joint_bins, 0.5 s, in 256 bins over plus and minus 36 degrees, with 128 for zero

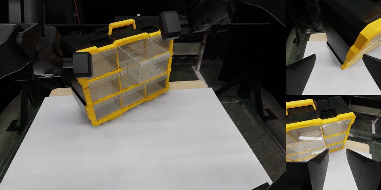R joints 16 90 108 -58 0 0, 398 -114 351, 74 21 -64, 27 -96 0, 31. L joints -1 69 73 -44 -1 0, 351 225 272, 77 0 -64, -1 -100 -1, 85. Camera -106 40 538, 78 -7 -62, -8 -100 0

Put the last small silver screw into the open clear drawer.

done
